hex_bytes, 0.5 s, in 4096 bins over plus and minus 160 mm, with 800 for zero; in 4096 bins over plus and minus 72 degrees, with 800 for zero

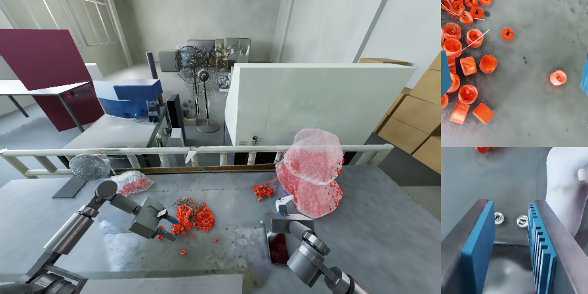R 248 642 348, 2 75 66, 100 0 -3, 19. L -194 660 294, 74 67 -11, 16 -34 -93, 74. Base. Camera 727, 0 61 80, 100 0 0

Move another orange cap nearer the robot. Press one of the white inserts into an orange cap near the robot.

8578A49866EC864919BF4800800800800800800000800800800
